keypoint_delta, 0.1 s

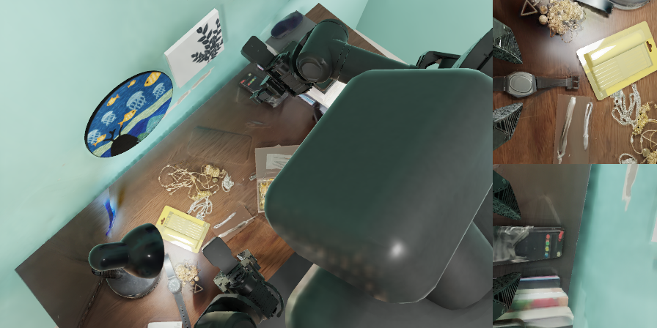R 49 972 529, -24 89 38, 61 -17 78, 67. L -39 997 21, -23 94 25, 74 0 67, 51. Camera 1018, 0 96 28, 100 0 0

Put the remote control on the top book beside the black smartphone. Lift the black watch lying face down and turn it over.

R500507500503499504497501497 L500500500503500503497500497
